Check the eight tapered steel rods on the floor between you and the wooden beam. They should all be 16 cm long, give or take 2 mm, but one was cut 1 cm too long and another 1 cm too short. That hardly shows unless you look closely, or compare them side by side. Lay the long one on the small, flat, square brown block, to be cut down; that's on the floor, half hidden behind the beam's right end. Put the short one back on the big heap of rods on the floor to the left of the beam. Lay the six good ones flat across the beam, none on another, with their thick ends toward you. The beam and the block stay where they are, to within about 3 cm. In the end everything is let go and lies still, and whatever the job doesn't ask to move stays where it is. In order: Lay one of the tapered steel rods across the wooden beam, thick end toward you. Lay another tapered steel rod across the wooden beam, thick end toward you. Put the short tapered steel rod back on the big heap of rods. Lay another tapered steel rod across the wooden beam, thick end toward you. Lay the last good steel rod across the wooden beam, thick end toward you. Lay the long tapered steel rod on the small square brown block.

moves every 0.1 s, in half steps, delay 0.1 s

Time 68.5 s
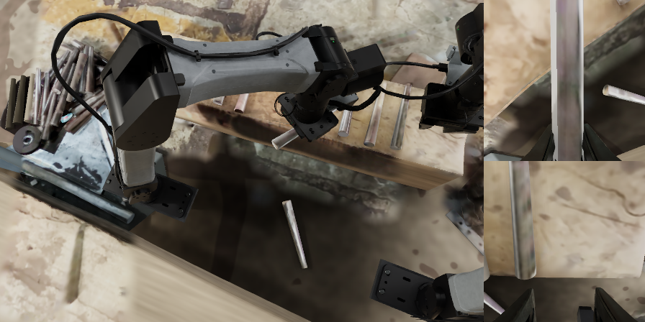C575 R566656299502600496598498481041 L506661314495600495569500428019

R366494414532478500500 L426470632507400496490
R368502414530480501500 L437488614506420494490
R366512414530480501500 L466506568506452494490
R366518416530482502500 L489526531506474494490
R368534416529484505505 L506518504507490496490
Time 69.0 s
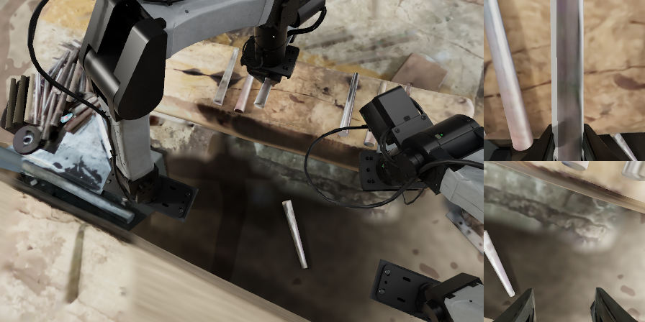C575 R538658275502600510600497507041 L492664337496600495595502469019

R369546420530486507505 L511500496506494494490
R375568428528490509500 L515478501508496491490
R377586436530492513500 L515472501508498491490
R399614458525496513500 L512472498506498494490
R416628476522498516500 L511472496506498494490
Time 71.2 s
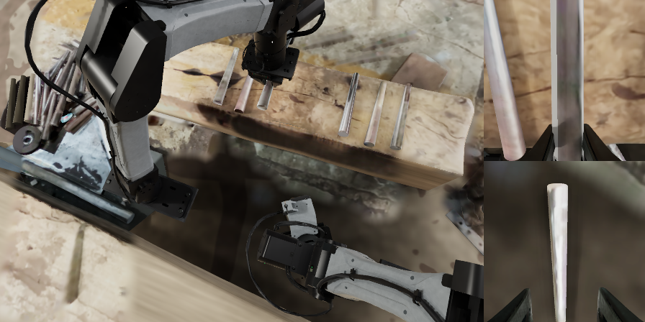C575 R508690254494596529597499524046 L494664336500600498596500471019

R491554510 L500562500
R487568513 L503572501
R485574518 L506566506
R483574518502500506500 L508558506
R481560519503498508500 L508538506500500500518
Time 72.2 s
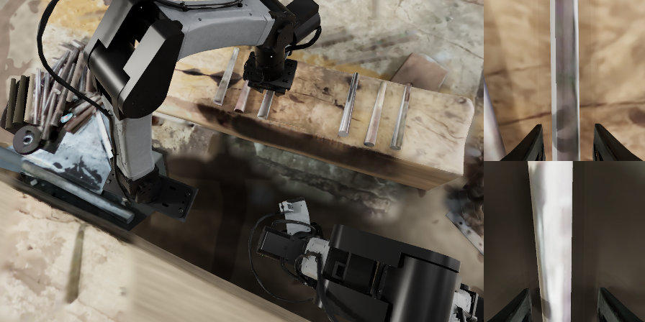C575 R508713255495596528597498523043 L494674336500600498596499471036

R489512510501498504460 L497518499
R496506508500498500461 L495518497
R503508501497498497482 L494516496
R506508500496498495482 L494510496
R506508500496498495482 L497504497
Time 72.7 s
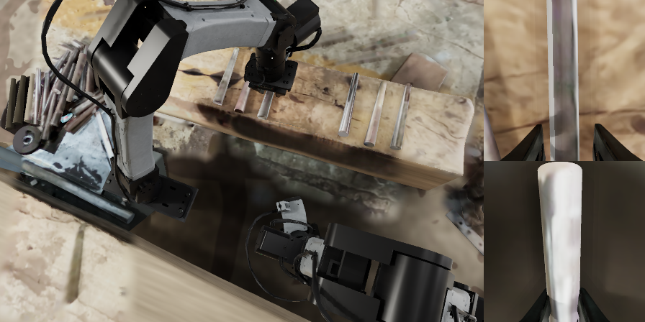C575 R505713257492595530597500523019 L494676336500600498596500471036

R506508500
R506508500
R506508500
R506508500
R506508500
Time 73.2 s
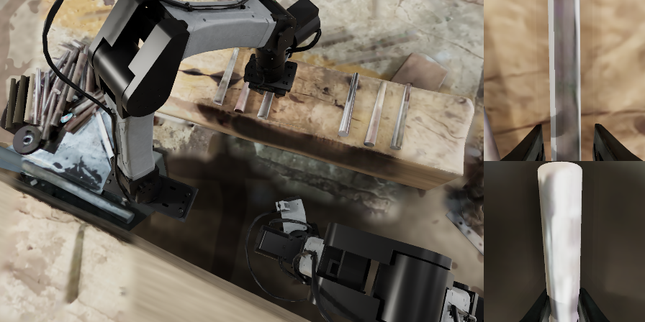C575 R505713257493595531597499524019 L494676336500600498596500471036

R508508497
R508506497
R509506495
R509506495
R509506495
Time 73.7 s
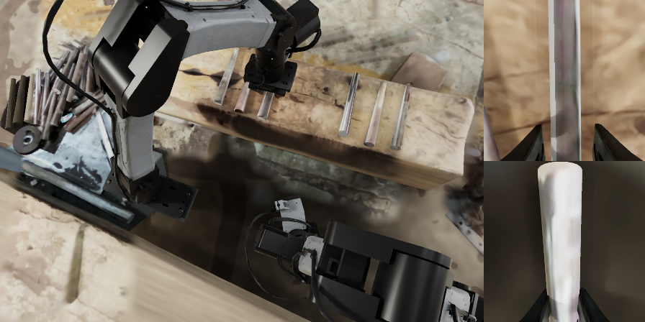C575 R505713257493595530597499525019 L494676336500600497596500471036

R509492495 L500482500
R508476493 L500464500
R508432493 L496426501
R508390493 L497386505
R497330499499502504490 L460376518
R485290505505504509490 L417376524
R487272506504508507490 L363408531502500499506
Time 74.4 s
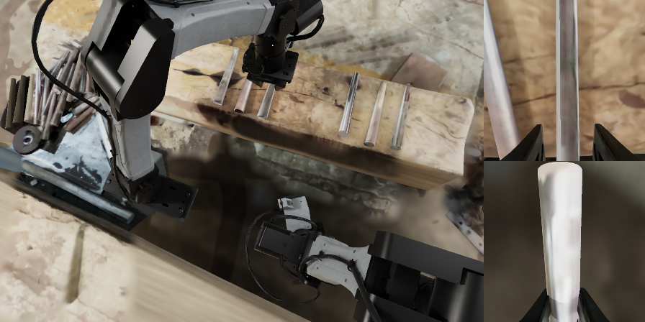C575 R507695256495596527597498524019 L490663338500600497596499472036

R497270503503510501490 L333440535501504502506
R522288508501512497490 L330466528497508503500
R542306511500514494490 L343474528499512503500
R582362548502514493490 L388476523502514499500
R605404581503514495490 L423476515504516499500
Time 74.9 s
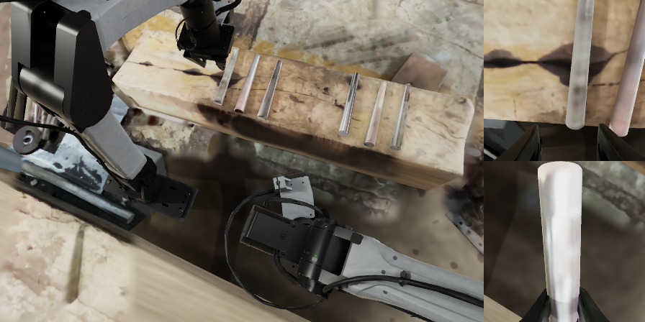C575 R506657261495596528598500518019 L458657346499600495598499478041

R630444617503512497490 L462478506506516498500
R631460633504506501490 L483480499506514498500
R622464643508498506490 L493482498506510500500
R611464648513494508490 L494480500506504500500
R599464656516490509490 L494480502506502500500
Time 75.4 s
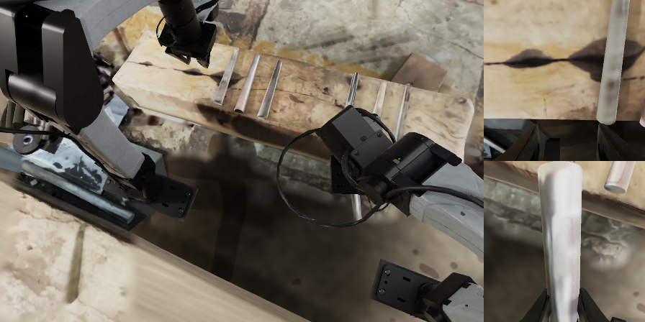C575 R538655286506598520600494499019 L454656346499600495596499472041

R592462672518490511490 L494480500506502498500
R593456682523492511490 L494482500
R598454684526494508490 L496488499
R600452684525494506490 L498496501
R603452681525496504490
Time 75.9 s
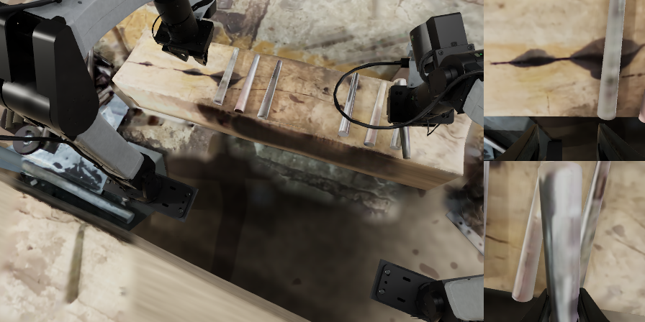C575 R564657317504598519600497492019 L453654346500600497596499471041

R606450677522498503490
R609448672520500502490
R604448659517500501490
R597450644515500501490
R565492600511500501490
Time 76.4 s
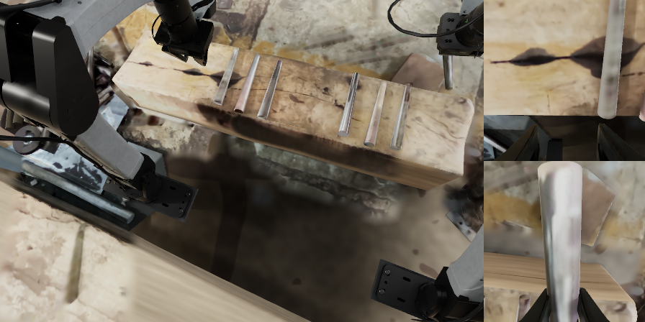C575 R590658353506597524599498485019 L453654346500600497596499471041

R537534566509500501490
R508596525503502503490
R496630527507502502490
R491638537517502501490
R498626556527504497490
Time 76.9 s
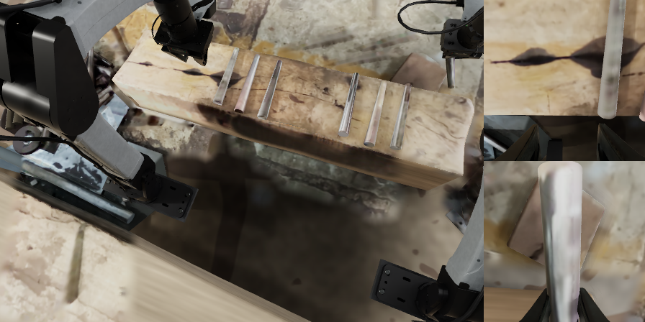C575 R597685354505599514599498483019 L453654346500600497596499471041

R499580566530504496490
R498546562528504497490
R498494562528504497490
R498456562530502496490
R497442560528502497490
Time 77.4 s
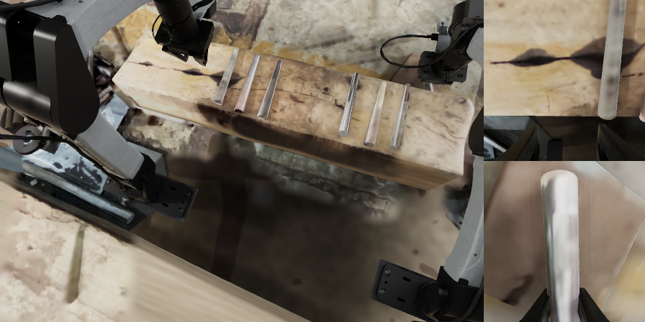C575 R597705355505598517598498482019 L453654346500600497596499471041

R496444550525502498490
R494444544521502499490
R493444542521502499490
R494444540518502498490
R493446536516500499490
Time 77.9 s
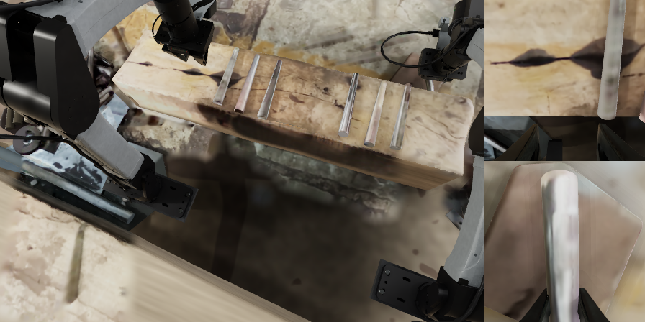C575 R597704358506598521598498481019 L453654347500600497596499471041

R495448529515500499490
R498454524512498498490
R502466518510500499490
R503488508
R501510496
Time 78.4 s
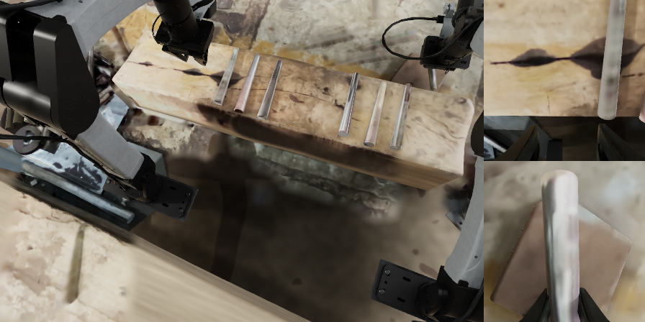C575 R597696363507595529598499481019 L453654347500600497596499471041

R501520489
R501518489
R499516492
R500514494
R500514494
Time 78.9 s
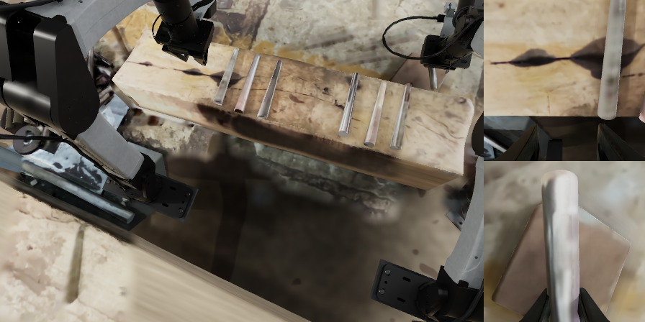C575 R596697362507596528598499481019 L453654347500600497596499471041

R501512496
R501510497
R501510497
R501510496
R502530499508500499490
R502550499520500496490
R501560502532500494490
R504538520544500492490
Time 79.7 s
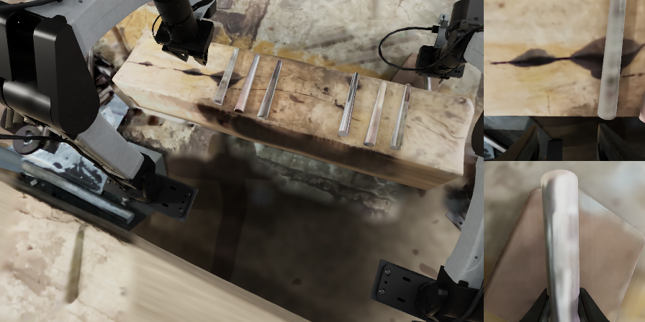C575 R595709356506596528598499481019 L453654347500600497596499471041

R510496549549500490490
R510492549541500490490
R511500545529500492490
R509508533520500496490
R508508525513500496518
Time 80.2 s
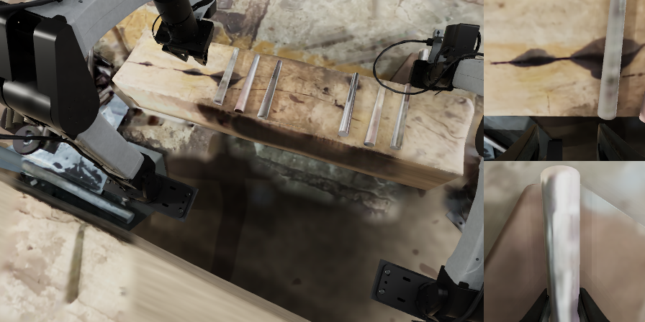C575 R596710361510588546598499481019 L453654347500600497596499471041

R505512515508500497518
R503490509506500498516
R501474497
R498420482
R496362470
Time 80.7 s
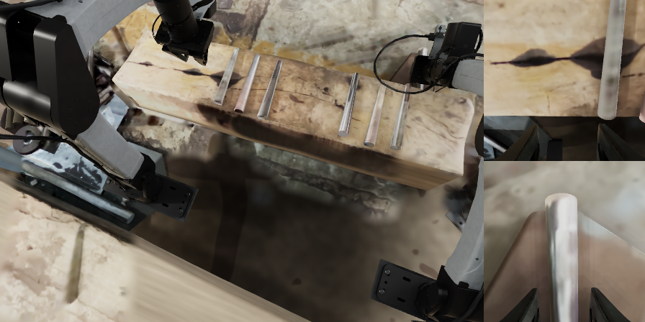C575 R596708363510586550598499481036 L453654347500600497596499471041

R494316456497500499507
R491300448500500500507
R491354442
R490418438488500502500
R490492446480500503500
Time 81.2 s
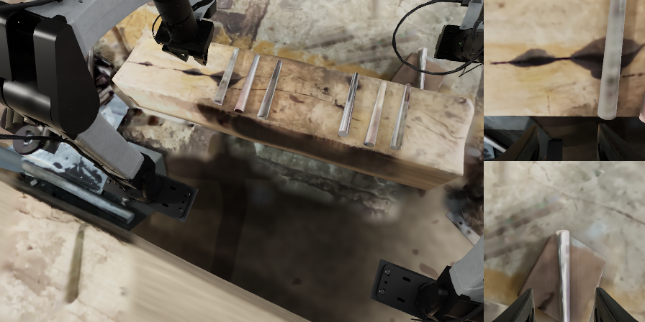C575 R596668360512581558598499481042 L453654347500600497596499471041

R490532453478500503500
R494536462480500503500
R496528470486500503500
R498524475488500502500
R497522478490500501500
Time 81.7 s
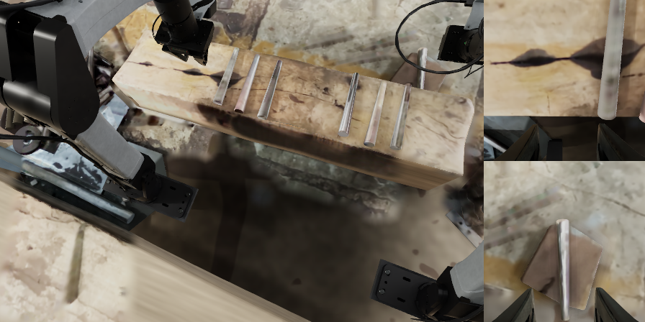C575 R595670356511584552598499481042 L453654347500600497596499471041

R497516484492500501500
R499512490
R500506494
R501504497
hold
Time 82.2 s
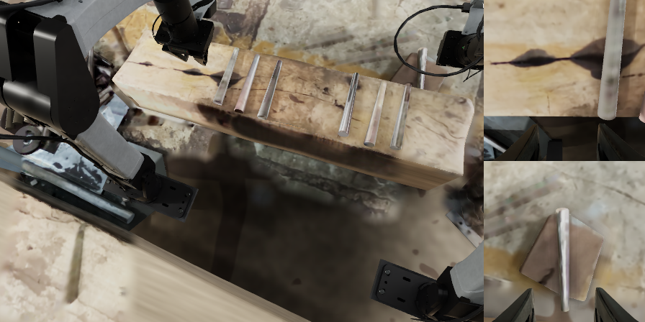C575 R595672353510586549598499481042 L453654347500600497596499471041

hold
hold
hold
hold
hold
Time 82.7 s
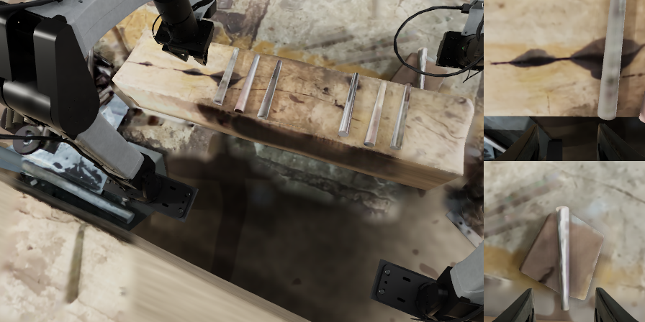C575 R595672353510586549598499481042 L453654347500600497596499471041

hold
hold
hold
hold
hold
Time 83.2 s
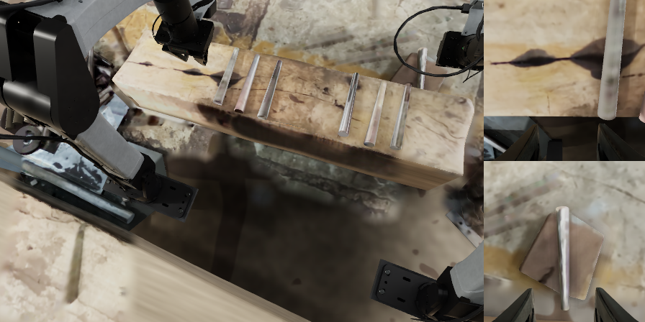C575 R595672353510586549598499481042 L453654347500600497596499471041

hold
hold
hold
hold
hold
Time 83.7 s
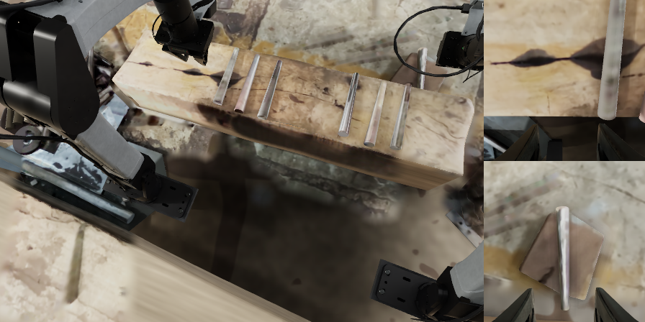C575 R595672353510586549598499481042 L453654347500600497596499471041

done
